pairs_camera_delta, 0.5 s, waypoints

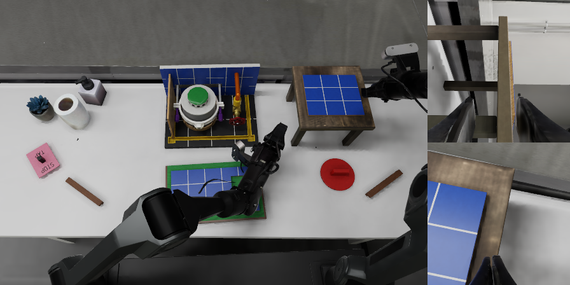R 422 -143 783, -12 -16 98, 98 -19 9, 0. L 175 -31 808, 49 -78 40, 2 -44 -90, 31. Camera 849, 0 -42 -91

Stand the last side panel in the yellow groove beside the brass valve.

R: position x=+0 y=+0 z=+0 rotation rx=-0.2 ry=+0.1 rz=+0.0 | L: position x=+2 y=-5 z=-20 rotation rx=+1.7 ry=+1.2 rz=-0.4 grip=+1
